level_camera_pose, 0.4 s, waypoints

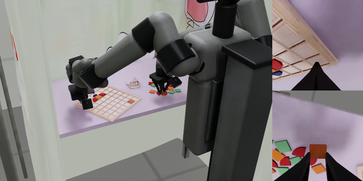R 120 827 1352, 3 100 5, -79 5 -60, 24. L -249 849 1296, -14 93 33, -92 0 -39, 0. Camera 867, 0 52 85, 100 0 0
R530707588503600505421505440024 L438712574486593533408500461000

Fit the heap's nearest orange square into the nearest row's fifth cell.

R516703583509599512402511482019 L438713574487594532408500461000
